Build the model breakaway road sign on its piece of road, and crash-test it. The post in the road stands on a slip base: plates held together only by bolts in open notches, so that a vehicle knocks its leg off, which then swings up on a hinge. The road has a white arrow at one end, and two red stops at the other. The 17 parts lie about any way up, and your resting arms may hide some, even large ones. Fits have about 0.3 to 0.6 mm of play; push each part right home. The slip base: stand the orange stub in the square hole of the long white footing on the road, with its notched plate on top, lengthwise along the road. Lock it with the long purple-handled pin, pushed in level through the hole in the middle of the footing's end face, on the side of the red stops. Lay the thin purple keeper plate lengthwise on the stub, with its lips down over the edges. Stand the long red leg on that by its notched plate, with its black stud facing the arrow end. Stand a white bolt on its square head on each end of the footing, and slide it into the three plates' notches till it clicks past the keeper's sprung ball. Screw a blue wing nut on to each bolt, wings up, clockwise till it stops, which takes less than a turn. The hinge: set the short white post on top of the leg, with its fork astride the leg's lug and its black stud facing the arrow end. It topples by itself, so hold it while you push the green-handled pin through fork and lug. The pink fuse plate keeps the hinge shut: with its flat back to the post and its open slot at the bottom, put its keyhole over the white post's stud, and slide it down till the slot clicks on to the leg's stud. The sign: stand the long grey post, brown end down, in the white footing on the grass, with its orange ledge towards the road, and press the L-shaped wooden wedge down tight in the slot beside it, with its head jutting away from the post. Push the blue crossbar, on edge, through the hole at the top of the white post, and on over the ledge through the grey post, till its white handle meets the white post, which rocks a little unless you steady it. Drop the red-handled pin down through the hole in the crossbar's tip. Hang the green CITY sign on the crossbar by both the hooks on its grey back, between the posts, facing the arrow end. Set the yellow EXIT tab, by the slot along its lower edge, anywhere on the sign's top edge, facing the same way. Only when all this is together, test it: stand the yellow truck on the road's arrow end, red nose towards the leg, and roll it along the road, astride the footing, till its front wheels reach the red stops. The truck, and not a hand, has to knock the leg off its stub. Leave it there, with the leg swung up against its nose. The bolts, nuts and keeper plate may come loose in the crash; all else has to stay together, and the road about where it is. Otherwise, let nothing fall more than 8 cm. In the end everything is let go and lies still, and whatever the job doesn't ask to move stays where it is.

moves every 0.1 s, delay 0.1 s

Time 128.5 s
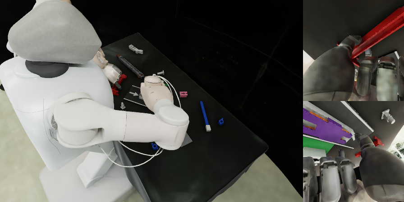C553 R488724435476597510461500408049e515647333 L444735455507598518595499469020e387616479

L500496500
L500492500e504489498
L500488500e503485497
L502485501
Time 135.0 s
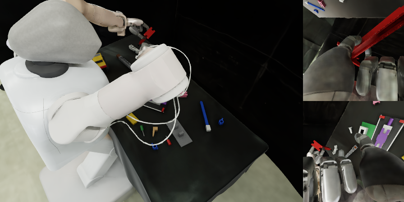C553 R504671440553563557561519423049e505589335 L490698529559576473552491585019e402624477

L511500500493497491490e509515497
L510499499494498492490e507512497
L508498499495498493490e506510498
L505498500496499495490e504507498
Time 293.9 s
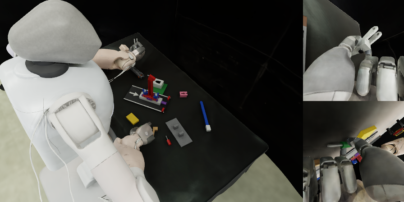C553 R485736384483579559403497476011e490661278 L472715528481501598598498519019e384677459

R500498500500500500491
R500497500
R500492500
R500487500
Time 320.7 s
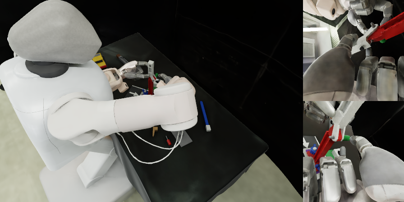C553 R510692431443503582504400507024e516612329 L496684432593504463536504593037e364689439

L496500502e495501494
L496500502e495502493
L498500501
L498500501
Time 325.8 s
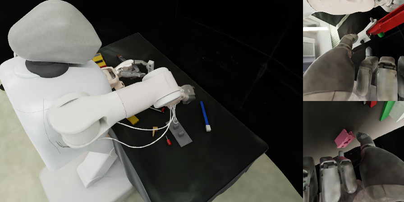C553 R545733441499586551400500498057e508633362 L492684434593504463536504593037e359688437

R499506504e501510497
R499506504e501510497
R500504500
R499502500500500500481
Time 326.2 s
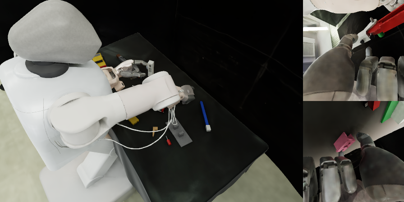C553 R545735443499586551400500498057e508637362 L492684434593504463536504593037e359688437

R500501500500500500481
R500500500500500500492
hold
hold
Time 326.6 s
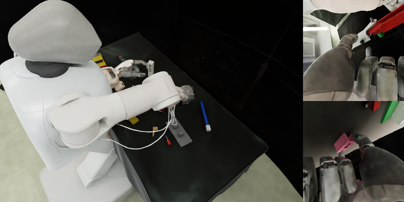C553 R545735443499586551400500498043e508637362 L492684434593504463536504593038e359688437

hold
R500500500500500501487
R500500500500500500487
R500498500500500500487
R500496500
R500491500
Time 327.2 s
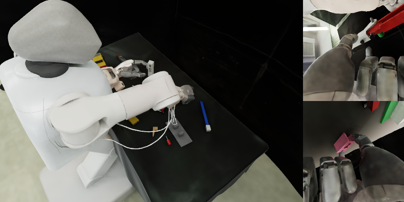C553 R545735443499586551400500498043e508636362 L492684434593504463536504593038e359688437

R500488500
R501486500
R501490499
R501495500
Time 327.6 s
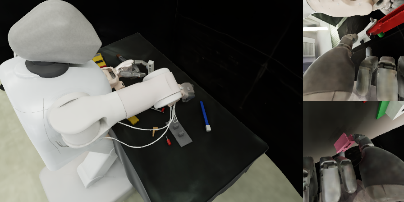C553 R545730443498586551400500497043e509632361 L492684434593504463536504593038e359688437

hold
Re502503496
Re502503496
hold
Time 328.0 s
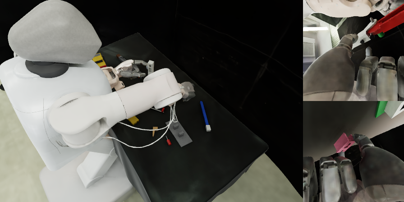C553 R545729443499586551400500498042e509632360 L492684434593504463536504593038e359688437

hold
hold
hold
hold
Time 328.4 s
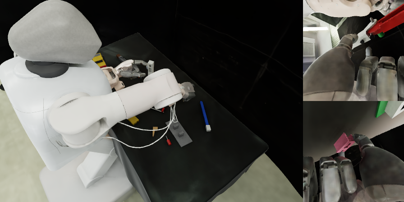C553 R545729443498586551400500498042e509632360 L492684434593504463536504593038e359688437

hold
hold
hold
R500500499500501502490e501500498
R498498496502505506490e503498494
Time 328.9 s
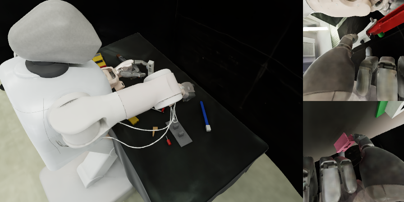C553 R545729443498586551400499498042e509632359 L492684434593504463536504593038e359688437

R496495493503510512490e506495489
R494490493505513517490e508492484
R490485494507515522490e510491479
R485479496509516527490e511490474
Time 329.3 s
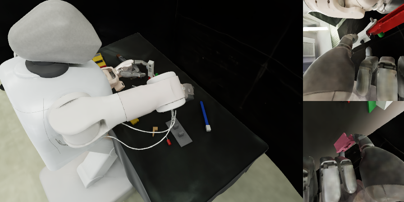C553 R542726440489581557403478513042e512629354 L492684434593504463536504593038e359688437

R480470500511517530490e510488471
R475458505513516532490e509488468
R473448508514513532490e508488465
R472438510516511532490e506489464
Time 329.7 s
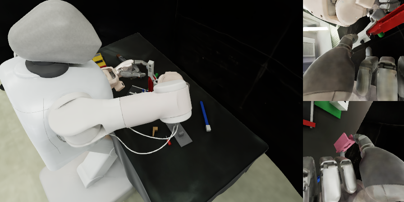C553 R532711441471560574429434526042e516625341 L492684434593504463536504593038e359688437

R470428511517508532490e504489464
R471421508518505529490e502490464
R473419505518503526490e500492466
R476422501517501523490e499494469
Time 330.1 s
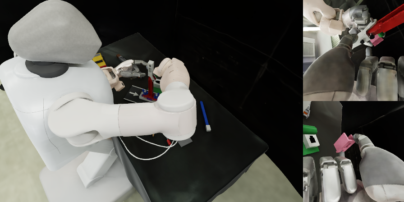C553 R519680445460523589470405511042e518620327 L492684434593504463536504593038e359688437

R478428497515499519490e498495473
R482440495512498515490e497497478
R487455495510498510490e498498484
R493473496506499506490e498499490
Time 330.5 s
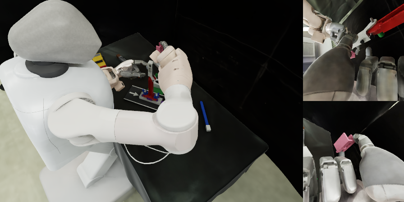C553 R511652444457493590496401491042e517618316 L492684434593504463536504593038e359688437

R498489498502500502490e499500496
R499497500
hold
hold
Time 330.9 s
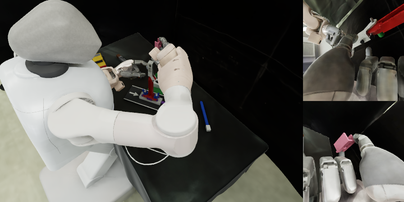C553 R509647443456489589499401487042e517618314 L492684434593504463536504593038e358687438

hold
L491497503e492492509
L475493510e479477526
L473494511e477473528
L487498505e489486514
L497500501
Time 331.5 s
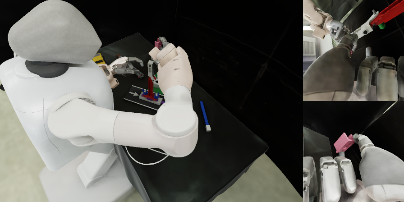C553 R509647443456489589499401487042e517618314 L484681437593504463536504593038e353681445

hold
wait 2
L503497501499501499500e503500503
L511488503500504497500e511498512
L520477506501508494500e521494522
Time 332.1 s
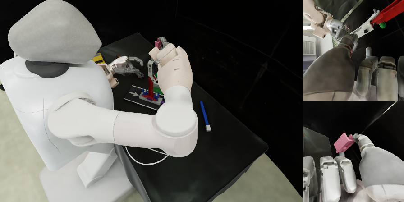C553 R509647443456489589499401487042e517618314 L485680438592502462538505592038e354679447

L524467510502510490500e527489529
L525458515502510488500e530484532
L523451519502510488500e529479532
L518452519502508489500e524478527
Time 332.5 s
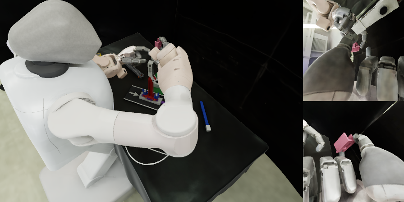C553 R509647443456489589499401487042e517618314 L494665443585490449551496586038e364674458

L512458518501505490500e519481520
L506473511501503493500e511488512
L502490504e504495505
hold
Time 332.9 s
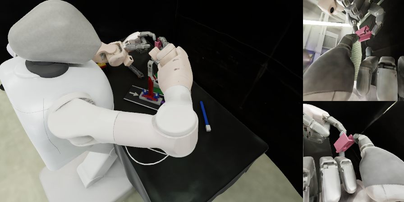C553 R509647443456489589499401487042e517618314 L499651449580481443556488582038e371668466

hold
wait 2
L504499497
L507497495
L507497495
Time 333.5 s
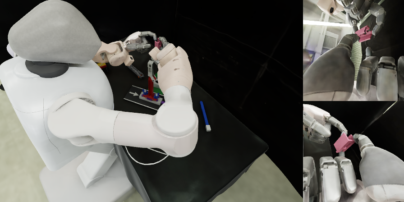C553 R509647443456489589499401487042e517618314 L500650448580481443556488582038e372668466

L506498496500499501500
L506498496
L505497496
L504498497
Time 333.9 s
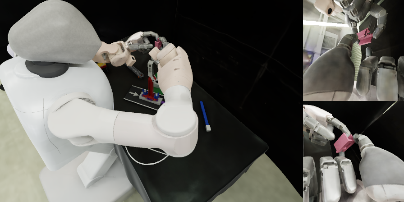C553 R509647443456489589499401487042e517618314 L502649446580481443556489582038e375668466

L504499497
L504499497
L504499497
L504499498
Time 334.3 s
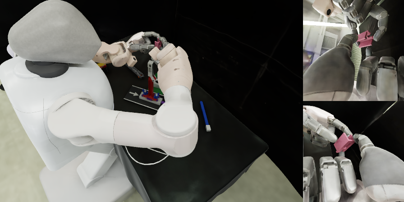C553 R509647443456489589499401487042e517618314 L504649445580481443556489582038e377669466

L503499498
L503499498
L503499498
L503499498
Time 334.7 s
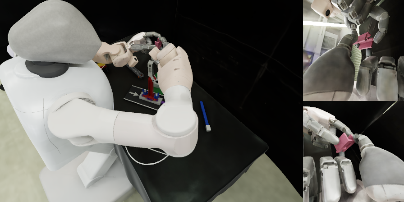C553 R509647443456489589499401487042e517618314 L506648444580481443556489582038e378669466

L502500499
L502500499
L503499498
L503499498
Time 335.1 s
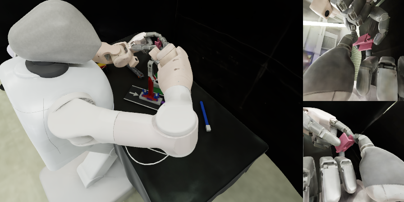C553 R509647443456489589499401487042e517618314 L506648443580481443556489582038e379669466

L503499498
L503499498
L502499499
hold
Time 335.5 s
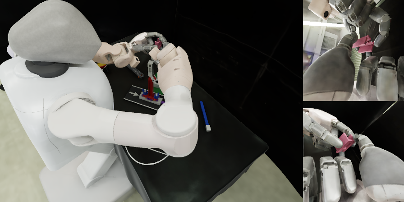C553 R509647443456489589499401487042e517618314 L508648443580481443556489582038e381670466

hold
L500500500500500500486
L500500500500500500486
hold
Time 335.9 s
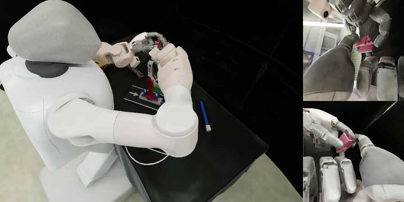C553 R509647443457489589499401487042e517618314 L508648442580481443556489582029e381670466

hold
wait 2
L500501500500499500485
L500501500500499500485
L500500501500500500487
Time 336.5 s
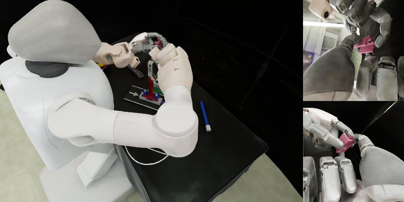C553 R509647443457489589499401487042e517618314 L508648442580481443555489582026e381670466

L500500501500500500487
L500500500500500500487
hold
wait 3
R500500500500500500518
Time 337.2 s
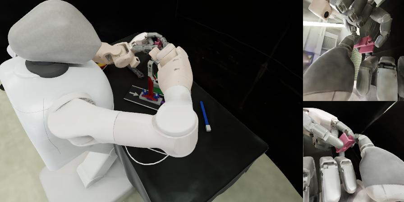C553 R509647443457489589499401487042e517618314 L508648442580481443556489582026e381670466

R500500500500500500518
R500500500500500500510
L500500498
hold
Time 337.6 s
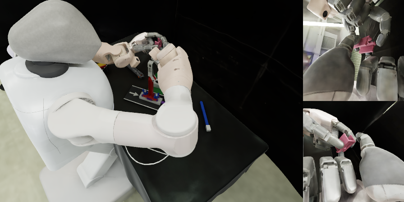C553 R509647443456489589499401487054e517618314 L508648443581481444555489583026e381670466

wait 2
R501501498
R502501496
R503501494
R503501493
R503501494
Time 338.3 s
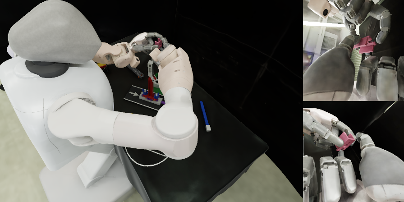C553 R510647441457489589499401487054e516618313 L508648443580481444555489583026e381670466

R502500496e498491498
R502500496e498490498
R503499496
R503501496
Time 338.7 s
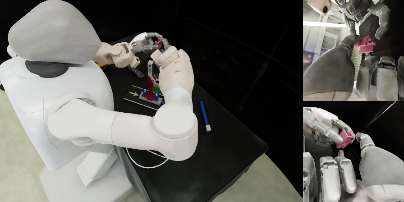C553 R511648440456489589499401487054e516616311 L508648443580481444555489583026e381670466

R502501496
R501501496
R501500497
R502500497e498491499
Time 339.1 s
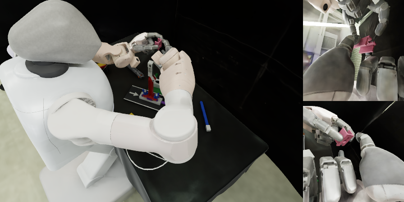C553 R512648438457489589499401487054e515616309 L508648443580481444555489583026e381670466

R502501496e498490499
R502500497
R502500497
R502500497
